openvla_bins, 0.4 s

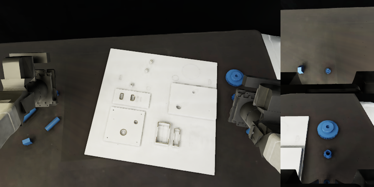R 301 62 751, 10 -30 95, 99 15 -6, 33. L -278 12 745, -4 -22 97, 100 -3 3, 34. Camera 735, 1 -42 -91

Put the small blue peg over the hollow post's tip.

130 110 98 130 129 128 113 129 109 140 127 128 129 115
